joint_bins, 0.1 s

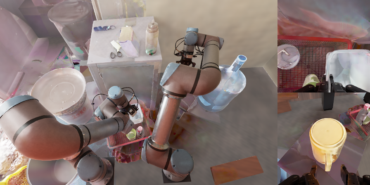R joints 66 -49 58 -70 -96 -10, 612 -382 341, -48 11 -87, 21 98 0, 50. L joints 48 -89 140 -150 -97 124, 357 41 235, 2 -18 -98, 24 -95 18, 6. Camera -101 -24 1202, 55 -1 -83, -5 -100 -2

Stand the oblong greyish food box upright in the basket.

128 129 129 127 128 128 145 128 132 130 122 128 128 0
